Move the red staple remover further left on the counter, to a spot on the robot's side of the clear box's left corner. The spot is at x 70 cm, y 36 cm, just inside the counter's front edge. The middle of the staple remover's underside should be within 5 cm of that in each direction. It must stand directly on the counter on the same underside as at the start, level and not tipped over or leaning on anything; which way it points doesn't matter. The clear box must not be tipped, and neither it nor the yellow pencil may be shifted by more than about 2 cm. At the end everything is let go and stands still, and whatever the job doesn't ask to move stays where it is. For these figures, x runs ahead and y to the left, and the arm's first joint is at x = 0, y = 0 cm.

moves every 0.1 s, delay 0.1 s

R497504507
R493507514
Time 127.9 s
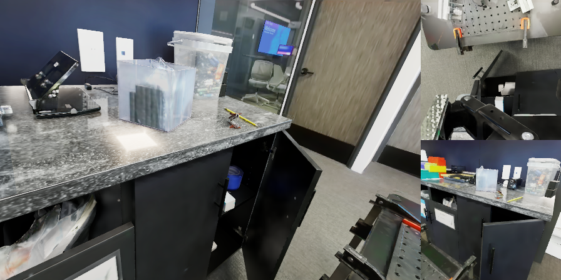C524 R574476308518598511419521446088e663401237

R486515529501501502500
R481521543501501503500
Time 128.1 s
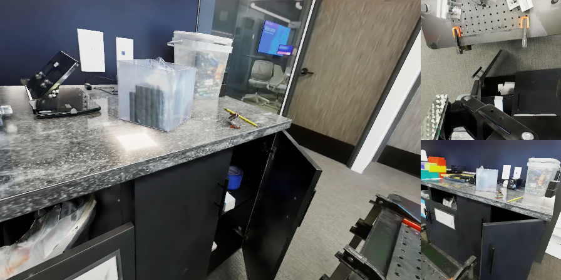C524 R572477310517598511418520446088e661400239

R475529558502502504500
R471535568502502504500
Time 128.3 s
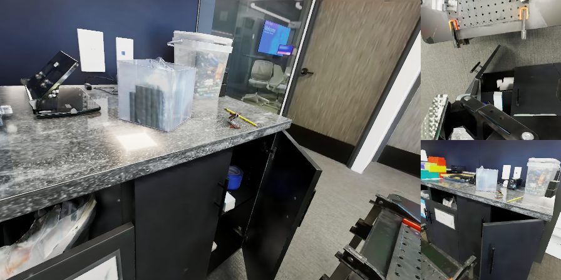C524 R569481317514598513417519447088e658398242

R467538574502503505500
R464538576502503506500
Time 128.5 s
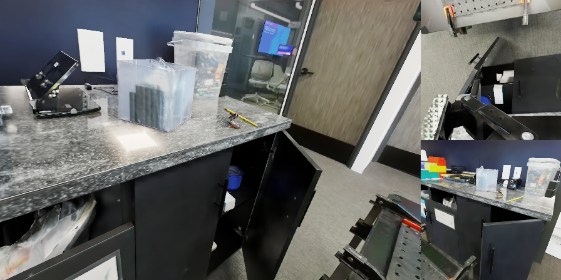C524 R565487327511598514416517449088e652397248

R462537577502503507500
R461536577503504507500
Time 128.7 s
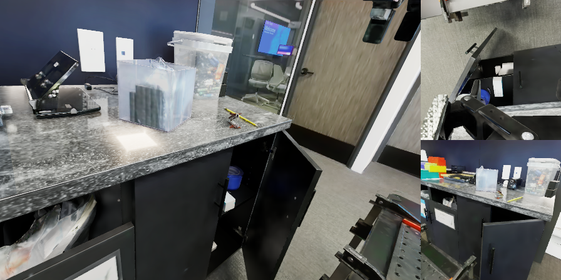C524 R560493338507599515415514450088e646396256

R461535577503504508500
R460536577504505508500
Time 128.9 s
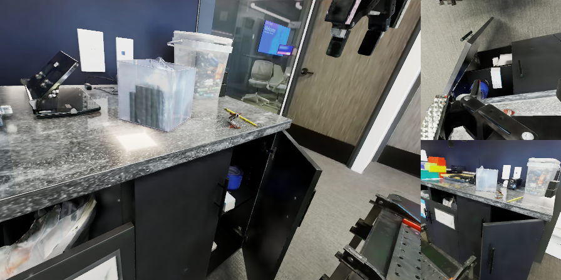C524 R554498349503599517413511451088e641396266

R460537577503505508500
R460538577503505508500
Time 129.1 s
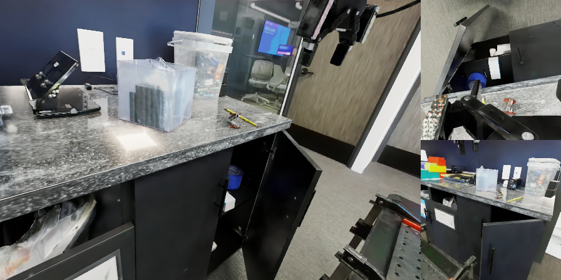C524 R549504360499598519412508453088e636397275

R460540577503505507500
R460541577503505507500
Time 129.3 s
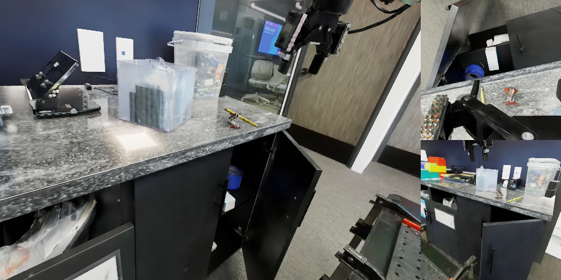C524 R544510370495598520411505455088e631400285

R462541573503504506500
R464540569503504505500
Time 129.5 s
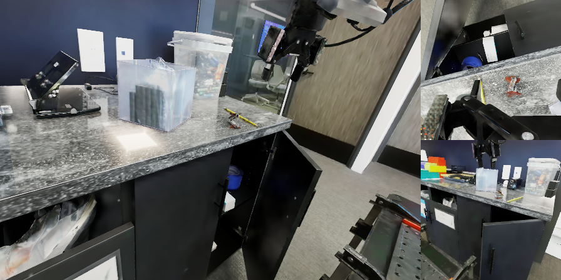C524 R539516380492597522410502456088e626405294

R469537560502503503500
R472535553502502502500
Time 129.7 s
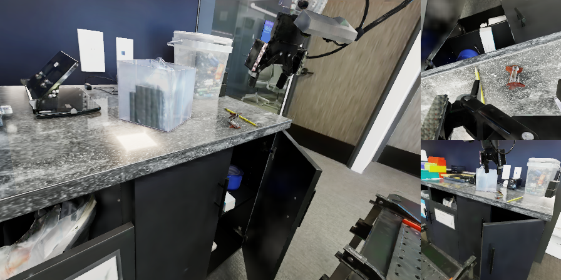C524 R535522389490597522409500458088e622410302

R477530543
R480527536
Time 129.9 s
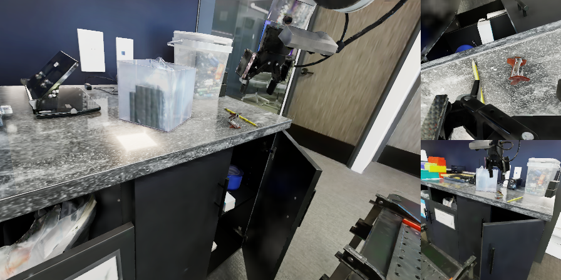C524 R532527395489597522409499458088e619415307

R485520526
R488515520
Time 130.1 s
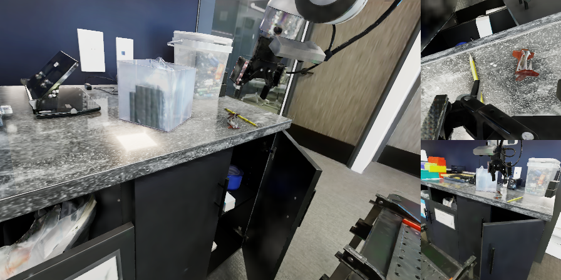C524 R530532398489597522409499458088e617419311

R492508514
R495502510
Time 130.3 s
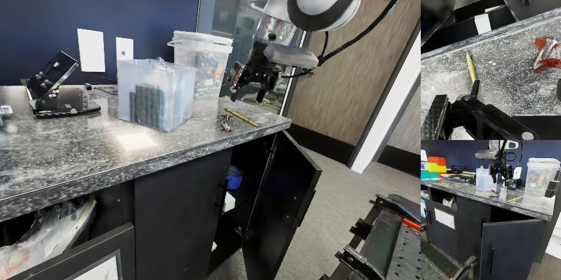C524 R529534400488597522409499458088e616421313

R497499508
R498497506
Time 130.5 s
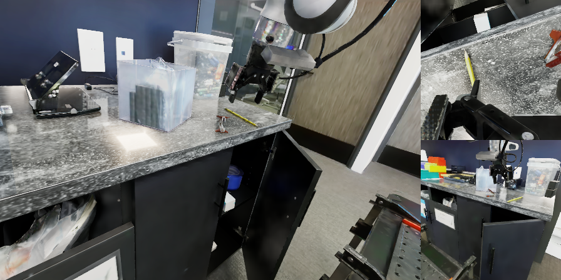C524 R528534400488597522409498458088e615422313

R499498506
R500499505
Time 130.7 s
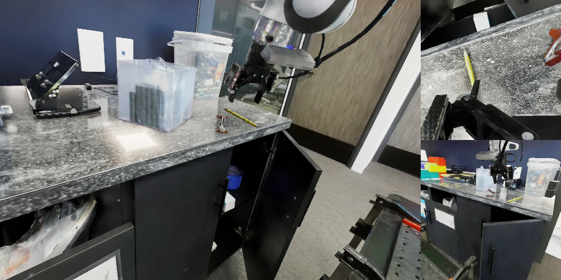C524 R528534401488597523409499458088e615422313

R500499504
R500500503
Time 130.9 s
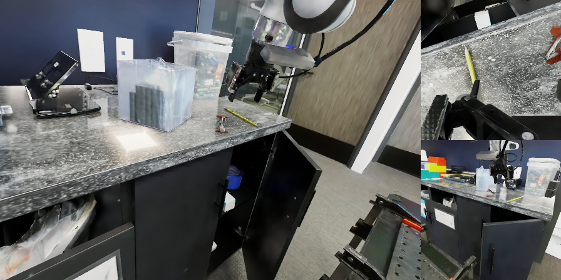C524 R528533401489597524409500458088e615422313

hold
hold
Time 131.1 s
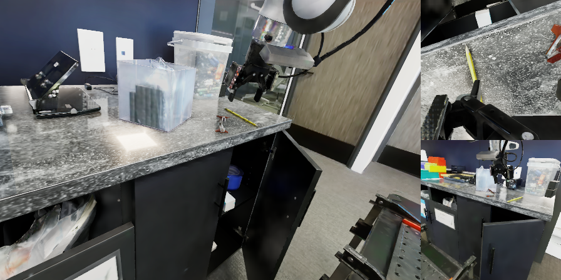C524 R528533402489596524409500459088e615422313

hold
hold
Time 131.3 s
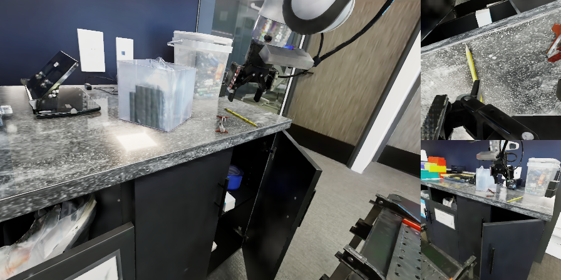C524 R528534402489596524409500459088e614422313

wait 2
R495502493499504500500
R489504488499508500500
R483506480500515499494
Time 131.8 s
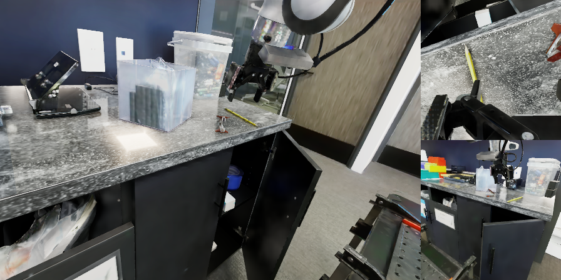C524 R527534401489596524408499462088e614422313

R479508476500520499494
R475509472499523499493
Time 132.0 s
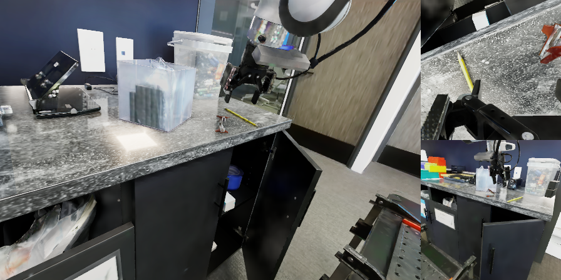C524 R524535397492596525404500471082e611423311

R474509471499524499500
R477514477500517499495
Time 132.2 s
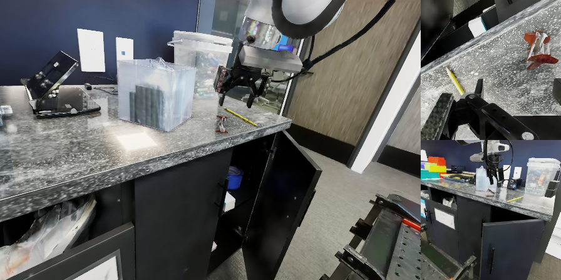C524 R519536392495597526402499482079e607424309

R480519483500510499500
R489524493500505499495
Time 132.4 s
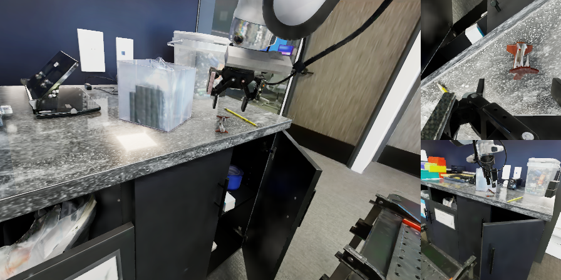C524 R515538388496596526401499489077e604425307

R496526502
R500522507499501499495
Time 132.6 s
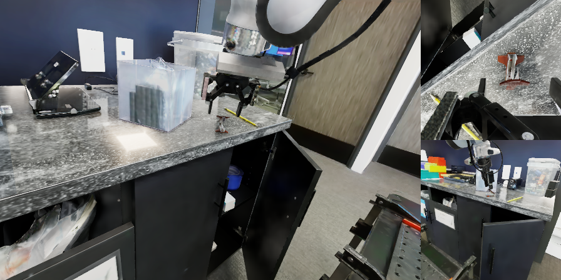C524 R514542387498596526400500491073e602427308

R500516508
R499509506500500501480
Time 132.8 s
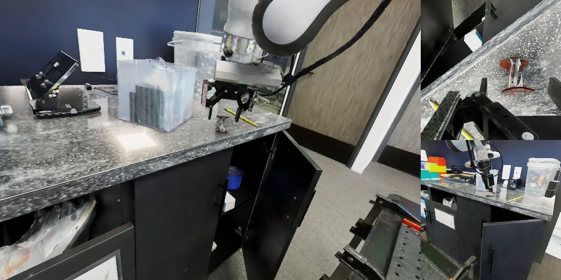C524 R515545388499597526400501491071e601429309

R498504503500500501482
R498501501500500501486
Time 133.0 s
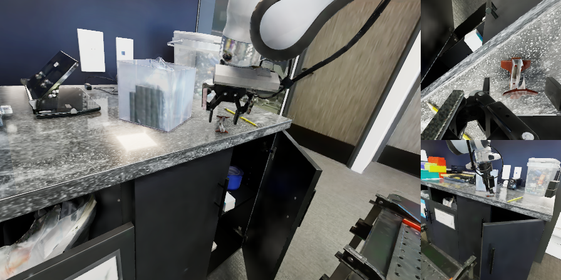C524 R514546389499597526400501491057e601430309

hold
hold
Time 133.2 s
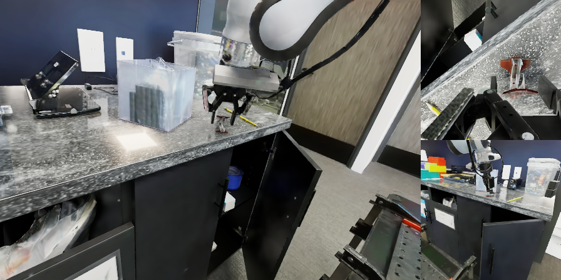C524 R514546389499597526400501491053e601430309

hold
hold
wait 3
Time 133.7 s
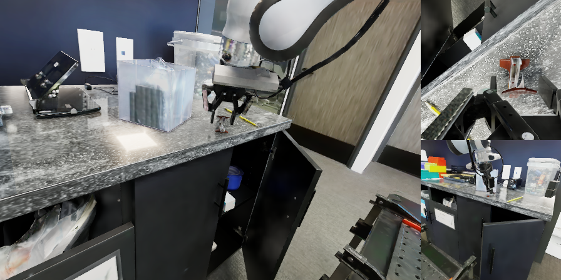C524 R514546389498597526400501491053e601430309

hold
R501500500500500500460
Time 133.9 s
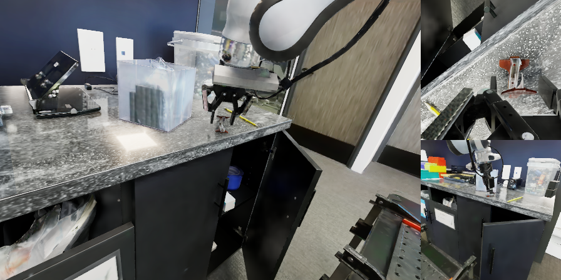C524 R514546389498597526400501491053e601430309

R501500500500500500460
R501500500500500500460
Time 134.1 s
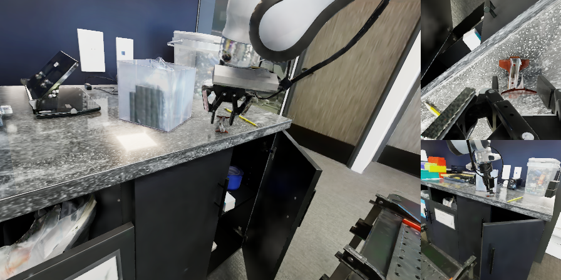C524 R514546389498597526400501491039e601430309

R501500500500500500461
R501500500500500500463
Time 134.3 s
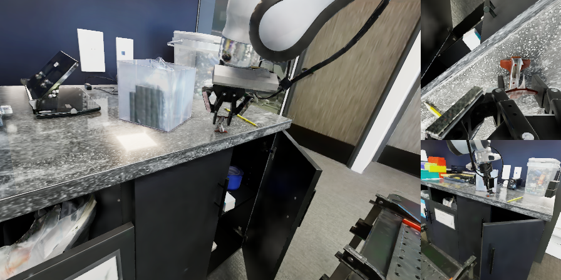C524 R514546389498596526400501491037e601430309

R501500500500500500463
R501500500500500500463
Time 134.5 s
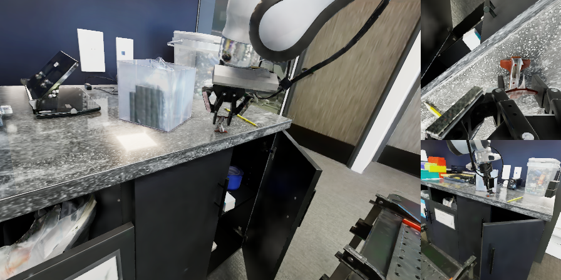C524 R514546389498596526400500491037e601430309

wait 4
R500493499
R500486499
R500476499
R500466499
R501469498
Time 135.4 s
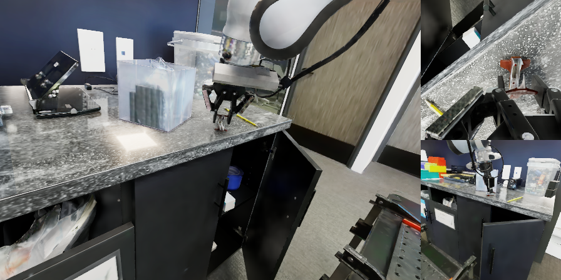C524 R513543390497596527400499491037e601429309

R503477496
R504486495
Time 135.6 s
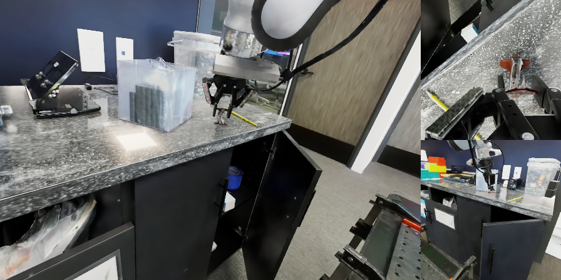C524 R513539390497596528400499492037e602428308

R505493494497499498490
R504496495
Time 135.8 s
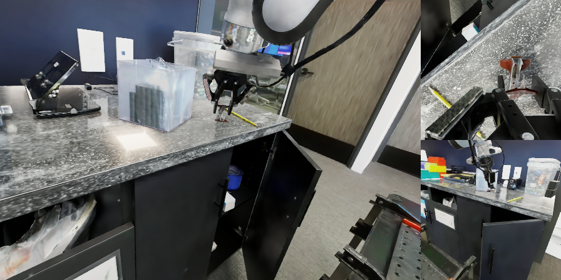C524 R513538390498596527400500492037e603427308

R503497496
R501498497
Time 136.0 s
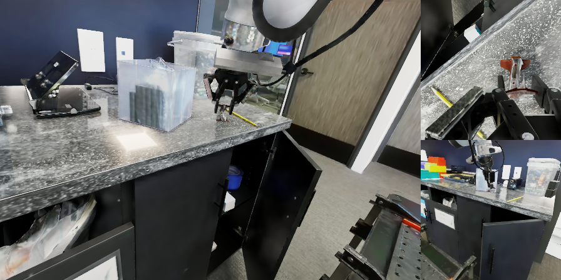C524 R514538389498596527400501492037e603427308

R500498498
hold
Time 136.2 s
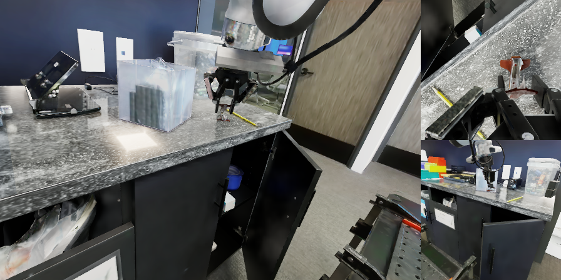C524 R514538389498597526400501491037e603426308

hold
hold
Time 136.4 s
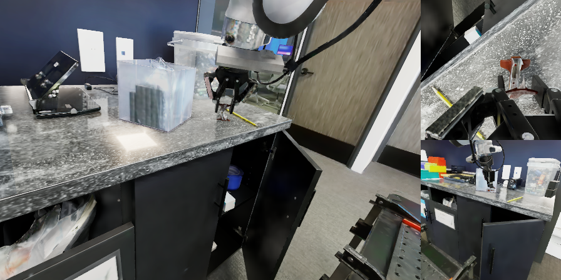C524 R514537389498597525400501491037e603426308

hold
hold
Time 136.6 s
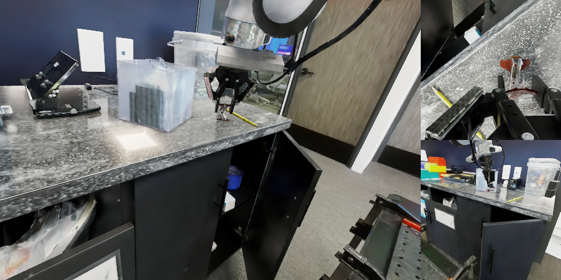C524 R514537389498597525400501491037e603426308

R496501494500496500490
R491501488500492500490
R484501480501484501490
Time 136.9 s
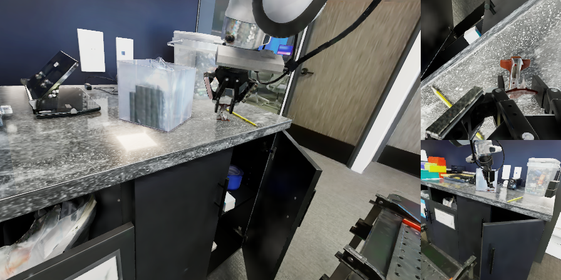C524 R513538388498597525401501488037e603426307

R480500474501478501490
R478500473501473501490
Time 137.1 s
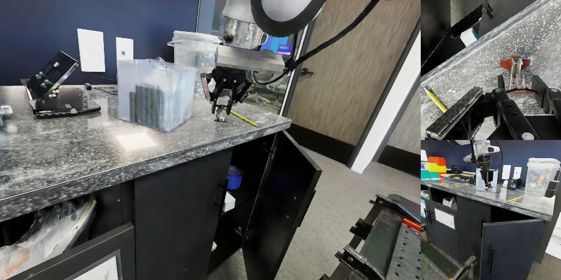C524 R510538384495597524402501478037e603426307

R479499475501471501490
R478499476502470502490
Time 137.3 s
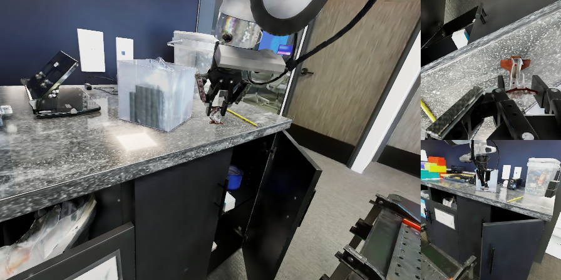C524 R506538379492597522407501464037e603425307

R476499476502470502490
R468500468502476502490
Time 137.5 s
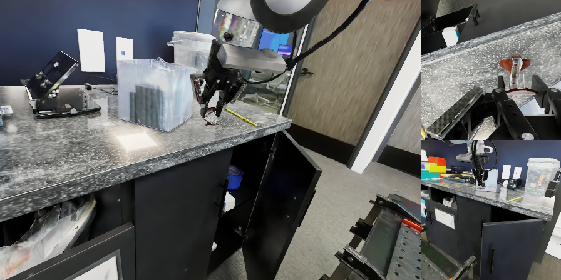C524 R503537375488597520414500450037e604425307

R460500461503483501490
R453501457503491501490
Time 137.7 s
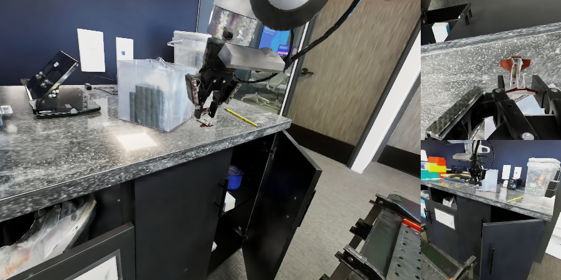C524 R498537369486597518419499441037e603425306

R448503457503495501490
R448504463503499501490
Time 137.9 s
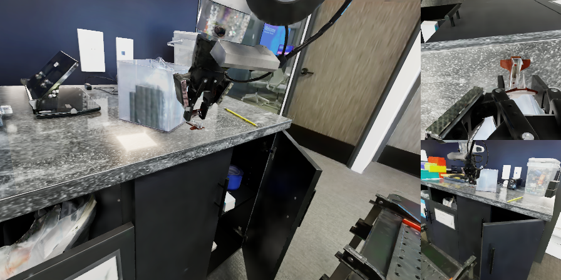C524 R492536360484597518423499437037e601425304

R449505470503501501490
R454510478503503500490
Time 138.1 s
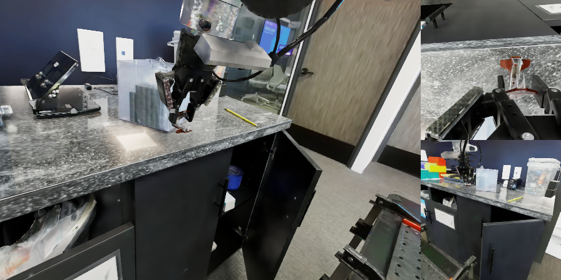C524 R485536352484597517424499435037e598426301

R457514483503503500490
R463520490503504500490
